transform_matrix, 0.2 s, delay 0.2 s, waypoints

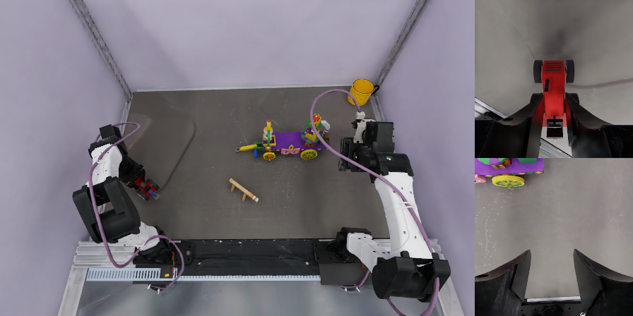R 248 -321 179, 60 -2 -80, -5 -100 0, 53. L 238 412 80, 10 17 -98, 82 -58 -2, 24. Camera -162 12 954, 49 4 -87, 0 -100 -4
right matrix: 0.796 -0.045 0.604 0.248 -0.038 -0.999 -0.024 -0.321 0.604 -0.004 -0.797 0.179; gripper: 0.053
left matrix: 0.569 0.816 0.103 0.238 0.798 -0.578 0.173 0.412 0.201 -0.016 -0.980 0.080; gripper: 0.024

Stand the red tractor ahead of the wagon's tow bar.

right matrix: 0.798 -0.034 0.602 0.249 -0.033 -0.999 -0.014 -0.320 0.602 -0.009 -0.798 0.179; gripper: 0.054
left matrix: 0.257 0.965 0.041 0.307 0.950 -0.261 0.174 0.327 0.179 -0.006 -0.984 0.142; gripper: 0.000
